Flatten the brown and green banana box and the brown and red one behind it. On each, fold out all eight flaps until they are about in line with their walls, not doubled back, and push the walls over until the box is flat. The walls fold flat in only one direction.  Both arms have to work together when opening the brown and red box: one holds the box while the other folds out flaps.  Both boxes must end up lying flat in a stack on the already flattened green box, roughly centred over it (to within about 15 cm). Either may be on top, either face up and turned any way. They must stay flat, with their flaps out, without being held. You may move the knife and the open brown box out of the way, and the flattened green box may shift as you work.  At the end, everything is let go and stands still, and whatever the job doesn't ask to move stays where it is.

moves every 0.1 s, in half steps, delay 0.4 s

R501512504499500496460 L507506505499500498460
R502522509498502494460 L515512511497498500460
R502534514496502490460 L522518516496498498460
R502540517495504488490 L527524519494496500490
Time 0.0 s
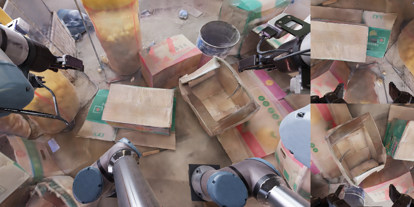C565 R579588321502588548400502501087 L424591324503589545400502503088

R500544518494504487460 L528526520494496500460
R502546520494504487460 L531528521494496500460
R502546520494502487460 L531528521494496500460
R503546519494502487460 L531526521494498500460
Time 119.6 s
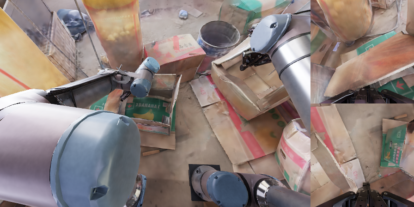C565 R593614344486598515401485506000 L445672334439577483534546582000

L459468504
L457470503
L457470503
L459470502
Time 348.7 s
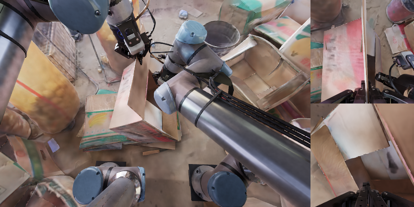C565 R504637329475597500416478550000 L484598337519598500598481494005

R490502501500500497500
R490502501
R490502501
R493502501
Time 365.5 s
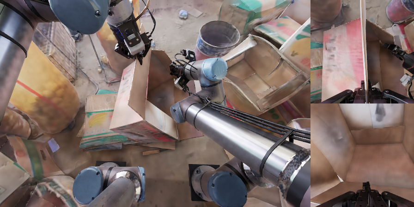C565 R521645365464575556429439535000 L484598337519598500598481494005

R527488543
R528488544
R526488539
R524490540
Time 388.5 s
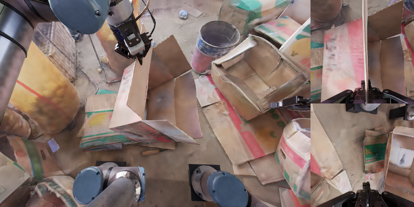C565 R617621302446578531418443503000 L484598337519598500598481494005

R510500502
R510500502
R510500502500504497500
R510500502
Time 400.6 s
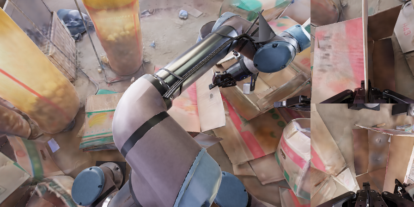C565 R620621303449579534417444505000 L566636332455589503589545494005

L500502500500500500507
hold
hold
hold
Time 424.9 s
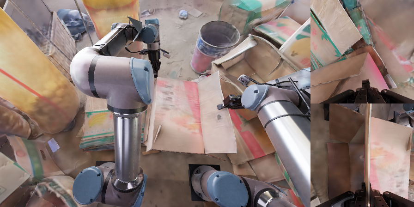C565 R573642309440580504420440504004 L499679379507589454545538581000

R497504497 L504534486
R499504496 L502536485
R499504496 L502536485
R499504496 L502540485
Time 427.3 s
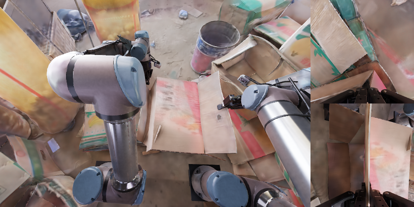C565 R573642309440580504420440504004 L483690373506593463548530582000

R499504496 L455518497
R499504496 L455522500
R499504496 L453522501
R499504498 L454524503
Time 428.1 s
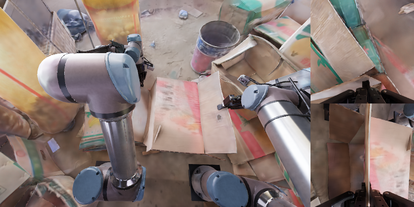C565 R573642309440580504420440504004 L472694372506593464548529582000

L465540499
L466540501
R497502497 L467540499
R499502496 L467540499
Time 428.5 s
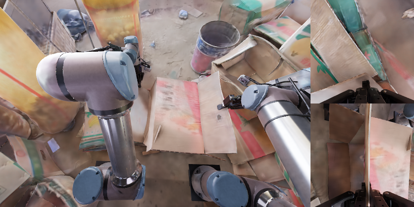C565 R573642309440580504420440504004 L468697372506593464548529582000

R498502504 L476520503500500500540
R501500513 L483498505500500500540
R502500520 L490478506500500500540
R500498527 L494466508500500500540
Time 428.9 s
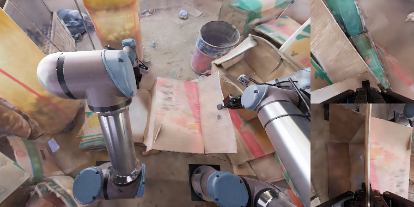C565 R573642309440580504420440504004 L464702372506593464548529582000

R499496530 L498454510502500499540
R499496533 L499450511502500499540
R501496531 L499450511502500499540
R500496537 L502458506505502493539
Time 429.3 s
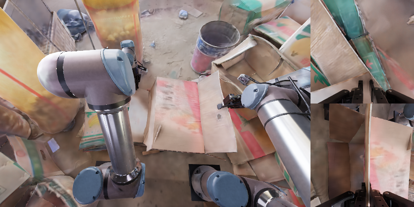C565 R573642310440580504420440505004 L462702372506593463548530582030

R502496541 L504466502509504489527
R501496544 L505474496512504484512
R502496548 L506480492514506480500
R501498544 L506484492513506481500
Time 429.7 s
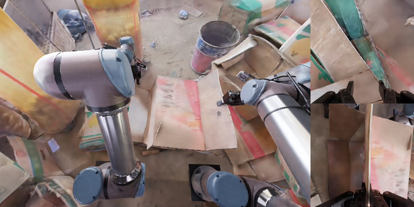C565 R573642314440580503420440505004 L462697373506593464549529582068

R501498544 L506486489514506480500
R501500547 L507488486514506480500
R501500547 L508488485516506478500
R501502550 L508490482516506478500
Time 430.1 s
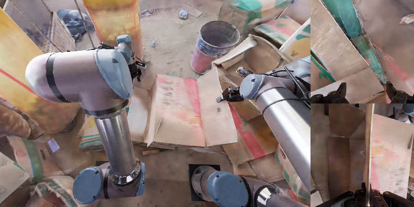C565 R574642319440580503420440505004 L463694373512594468552522583080

R501502544 L510490484514506480500
R499502533 L513488478519508476500
R500500521 L516486473522510470500
R499500511 L514488474520508472500
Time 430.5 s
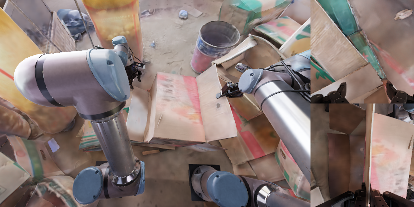C565 R574642325440580504420440505004 L464693371520594473556512582080

R500500506 L516486470524510466500
L519486467527510463500
L516486470522510467500
L518484469525510465500
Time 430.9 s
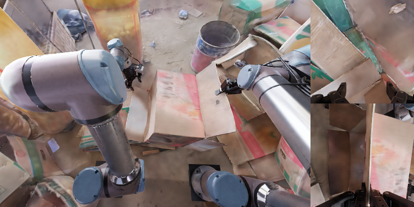C565 R574642328440580504420440505004 L466692369529593479559500581080

L518484466527512463500
L515486471522510467500
L518484469525510465500
L519484467527510463500
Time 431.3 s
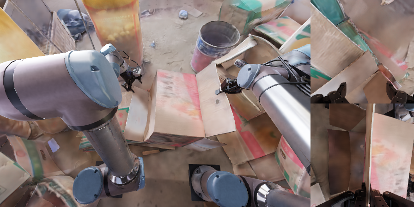C565 R574642329440580503420440505004 L468690365541590486561484577080

L515486471522510467500
L518484469524510466500
L518484466525510465500
L515486471522510467500
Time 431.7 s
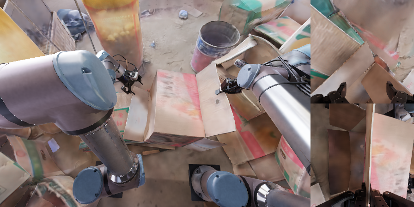C565 R574642329440580503420440505004 L470689361554584493561467572080

L518484469525510465500
L518484466527510463500
L516486470522510467500
L516484467524510466500
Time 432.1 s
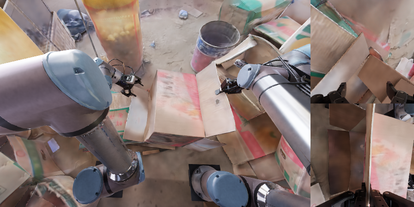C565 R574642329440580503420440505004 L472687357565576498558452566080

L518484466527510463500
L516486470522510467500
L516484467525510465500
L518484466524510463500
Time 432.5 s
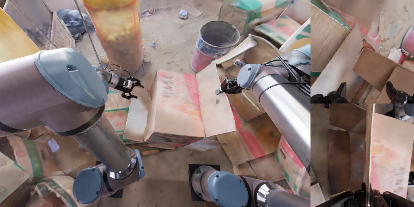C565 R574642329440580503420440505004 L474686353575566501553438558080

L515486468522508467500
L516486467522510465500
L518486466524510463500
L515488468522510467500
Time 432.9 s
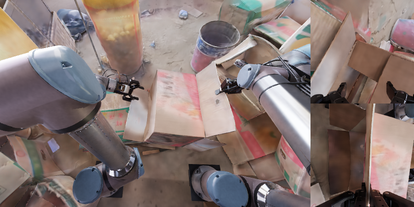C565 R574642329440580503420440505004 L477684350584554504546425549080

L516486467524510466500
L515486468524510466500
L515486471522508467500
L515486471522508467500
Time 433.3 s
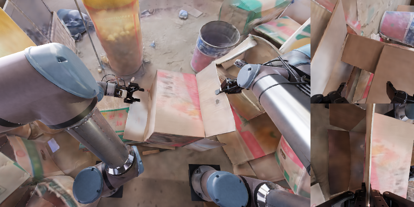C565 R574642329440580503420440505004 L479682346591540504536415539080

L513486473521508469500
L512488474520508472500
L510488475517508474500
L510490478516506476500
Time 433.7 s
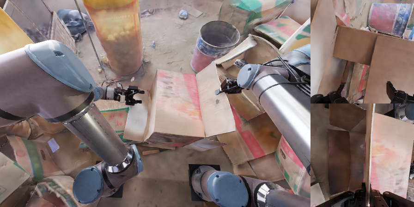C565 R574642329440580503420440505004 L481680342596527504525408530080

L508490479516506478500
L508492482514506480500
L507492483513504481500
L505494485511504482500
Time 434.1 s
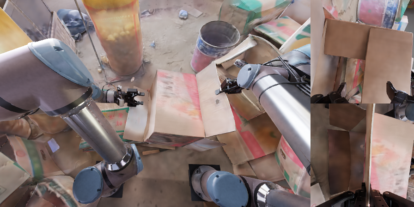C565 R574642329440580503420440505004 L482679338599515502515403521080

L505494485511504485500
L505494488508504488500
L504494489506504489500
L505496490506504489500
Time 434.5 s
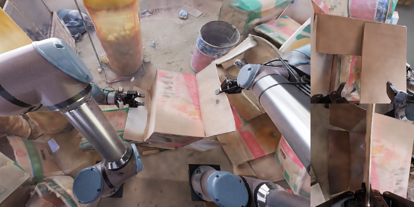C565 R574642329440580503420440505004 L483678336600507500507401516080

L505496490505504490500
L505496490506502492500
L503496492506502492500
L503496492506502492500
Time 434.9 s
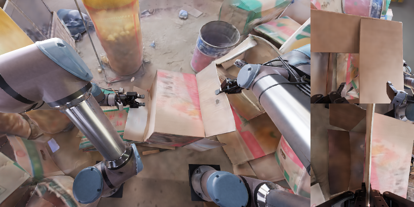C565 R574642329440580503420440505004 L484677335600502499502401512080

L503496492506502492500
L503498492506502492500
L503498492505504493500
L503498492505504493500
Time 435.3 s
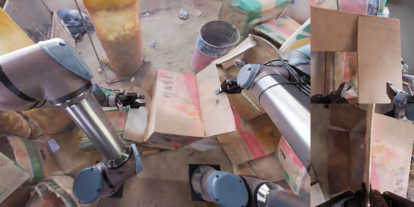C565 R574642329440580503420440505004 L484677334600498498498400510080

L503496492505504493500
L503496492505502493500
L503496492506502492500
L503498492505502493500
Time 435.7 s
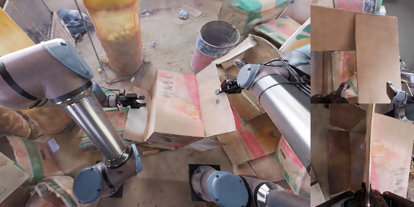C565 R574642329440580503420440505004 L485677333600495497495400507080

L503498495
L502500496
hold
hold
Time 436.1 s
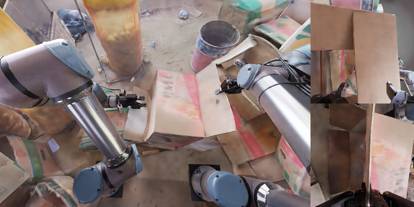C565 R574642329440580503420440505004 L485676332600492496492400505080

hold
hold
hold
hold
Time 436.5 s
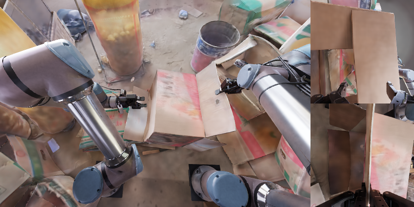C565 R574642329440580503420440505004 L485676332599491495491401505080

L501500489494498500500
L502500477490498501500
L501500465484496500500
L499498469486496502500
L511496477490498501500
L524496485493498501500
L535494491
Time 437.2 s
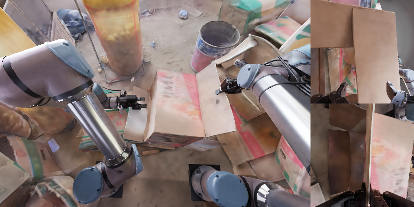C565 R574642329440580503420440505004 L486676330599490496491401507080

L544494496
L547492499
L541492498
L541492498
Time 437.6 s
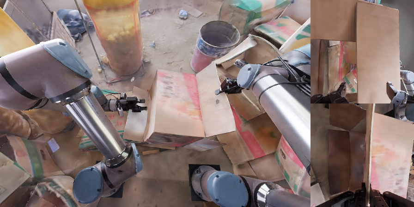C565 R574642329440580503420440505004 L487676327600491497491401511080

L543492500
L544492499
L547492499
L550492499
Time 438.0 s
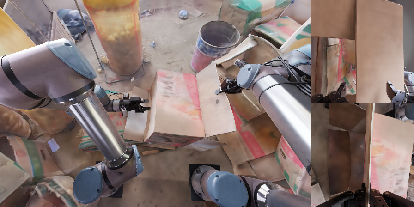C565 R574642329440580503420440505004 L492675327600491497491401512080

L544492499
L530482501501500502495
L520474501501500502495
R497498500498500501494 L510474502501500502495
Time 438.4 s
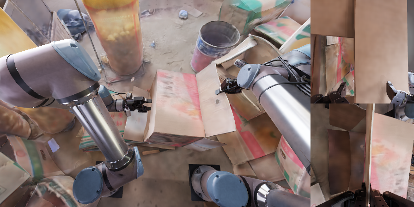C565 R574642329440580503420440505004 L498675327600491497491401512080

R497498500498500501493 L494474502500500500490
R496498498498500501492 L481476503500500500494
R496498498498500501492 L469478504500500500495
R500496500 L459480504500500500495
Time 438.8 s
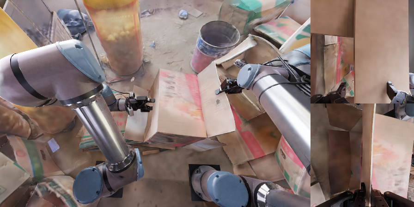C565 R575642329441580504420440505008 L501673327600491497491401512076

R500496500 L466484503
R501496502501500502495 L464484505
R501496502 L461484505
R501496502 L459482504
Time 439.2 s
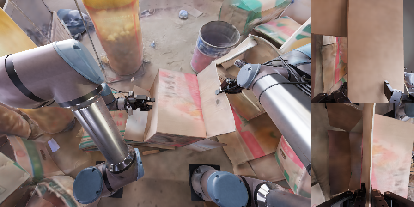C565 R574642328440580503420440505005 L499670327600491497491401512071

R501496502 L456482504
R501496502 L464484505
L464480505
L467476505
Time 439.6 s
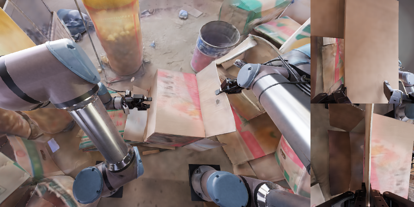C565 R574642328440580503420440505004 L494668328600491497491401512071

L466472506
L466468506
L464466508
L463464506
